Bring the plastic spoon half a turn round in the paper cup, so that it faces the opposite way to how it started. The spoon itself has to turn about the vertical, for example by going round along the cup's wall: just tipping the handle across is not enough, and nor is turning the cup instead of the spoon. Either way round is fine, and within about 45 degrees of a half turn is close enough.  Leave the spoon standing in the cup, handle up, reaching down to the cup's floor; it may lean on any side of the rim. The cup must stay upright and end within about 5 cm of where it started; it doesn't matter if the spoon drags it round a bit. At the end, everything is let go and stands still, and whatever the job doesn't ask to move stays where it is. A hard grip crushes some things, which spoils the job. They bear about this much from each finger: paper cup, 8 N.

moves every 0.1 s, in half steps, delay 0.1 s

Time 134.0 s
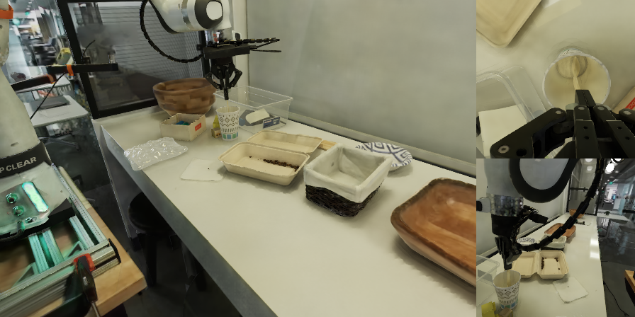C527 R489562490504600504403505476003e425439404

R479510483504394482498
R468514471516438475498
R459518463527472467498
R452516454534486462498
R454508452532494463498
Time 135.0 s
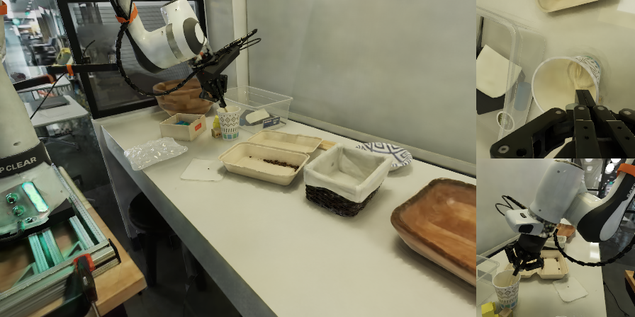C527 R485568485530591528439541433004e420434401

R475494494508504501520
R478492497508504501511
R478490497507504502500
R479490496507502502500
R485490497
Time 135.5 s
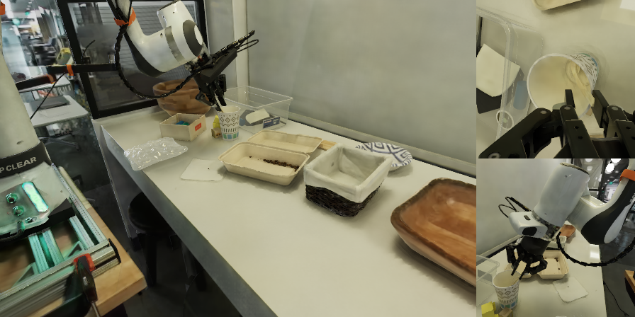C527 R483569485530590530438543434025e419434402

R492490496
R498492497
R500496497
hold
hold
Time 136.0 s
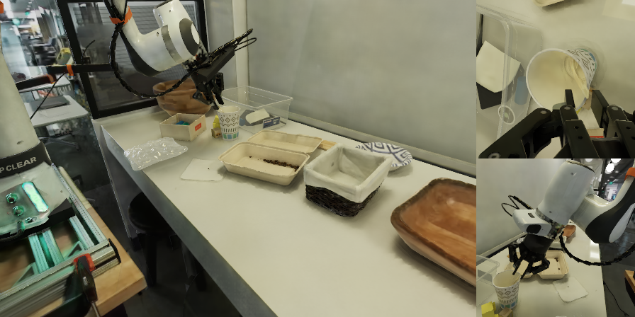C527 R482567484530590532437544436025e417433401

R498490497
R493474490
R486444485498500501536
R485420477497500500535
R488406474494498499540
R488402471493496498540
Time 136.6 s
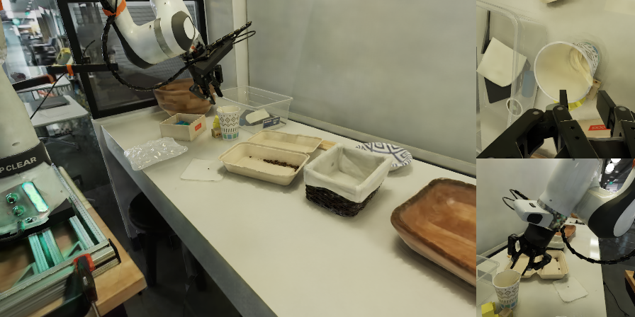C527 R480559485530589534436545438041e413430397

R489432473492496496540
R492464476492496496535
R494490479493496500526
R499504486494496502517
R501506492497496502509
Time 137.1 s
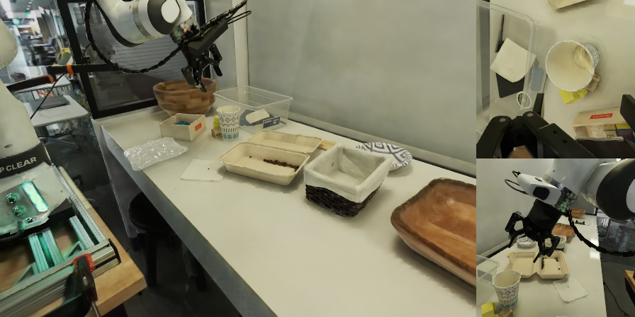C527 R479548482532589532437545437085e403425391

R502504496
hold
hold
hold
hold
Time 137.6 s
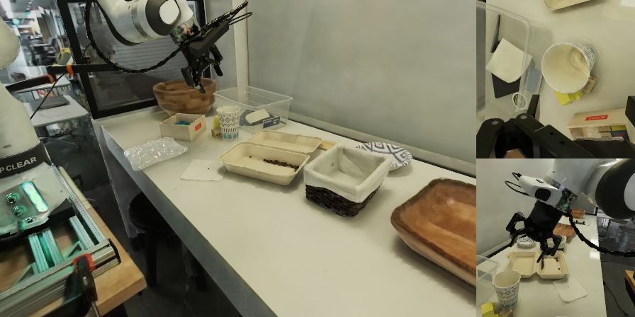C527 R479549481530590532437544435089e402425391

hold
hold
hold
hold
hold
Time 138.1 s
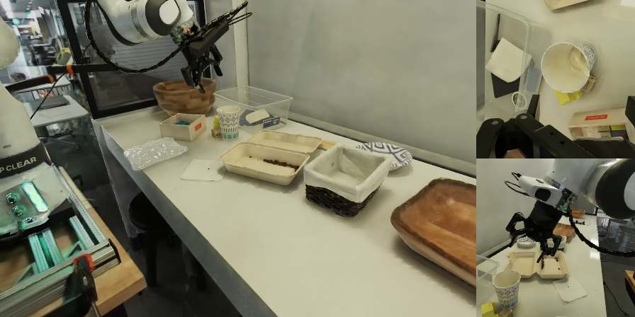C527 R479549481530590532438544435089e402425391

hold
hold
hold
hold
hold
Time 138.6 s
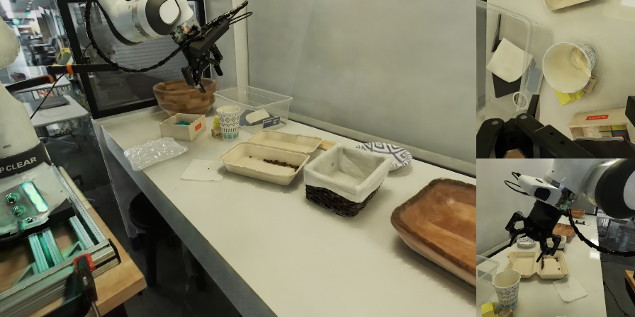C527 R479549481530590532438544435089e402425391

hold
hold
hold
hold
hold
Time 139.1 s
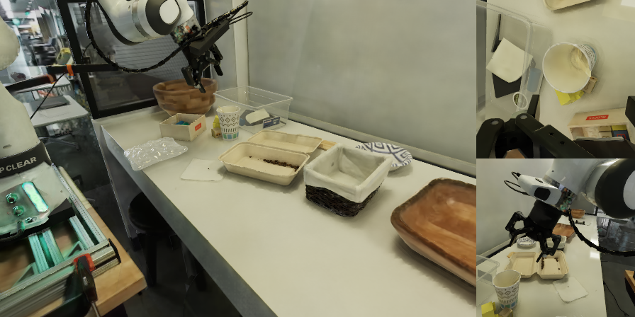C527 R479549481530590532438544435089e402425391

done
